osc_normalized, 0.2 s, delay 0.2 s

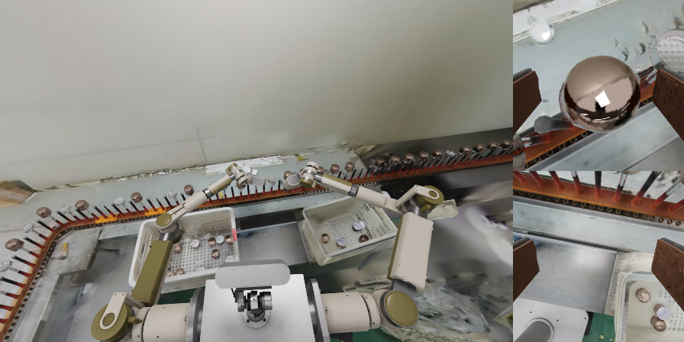R 604 -221 455, 37 12 -92, 29 -96 -1, 84. L 740 -28 381, 63 -23 -74, -35 -94 -1, 84. Camera -104 -18 1379, 67 -1 -74, -5 -100 -3

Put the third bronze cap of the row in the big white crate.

[0.000, 0.000, 0.000, 0.000, 0.000, 0.000, -1.00, -0.001, -0.003, 0.001, -0.001, 0.001, 0.009, 0.00]
